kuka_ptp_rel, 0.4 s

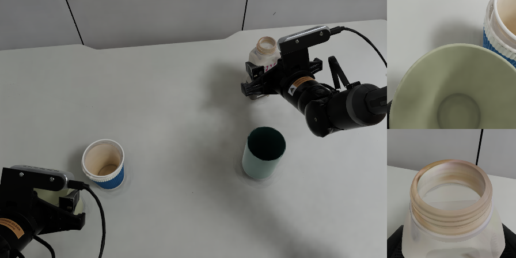R joints 14 113 -44 1 -39 -5, 459 -188 109, 86 21 -46, 25 -97 1, 58. L joints -15 78 -3 3 -25 -5, 234 233 93, 67 -19 -72, -28 -96 0, 68. Camera -3 18 704, 48 -6 -88, -13 -99 0

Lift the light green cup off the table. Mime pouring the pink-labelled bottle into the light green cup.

R: PTP_REL {A1 -0.01, A2 0.34, A3 -0.11, A4 0.00, A5 -0.27, A6 0.02}
R: GRIP(52.1)
L: PTP_REL {A1 0.18, A2 0.57, A3 0.17, A4 0.16, A5 -0.77, A6 -0.03}
L: GRIP(63.2)
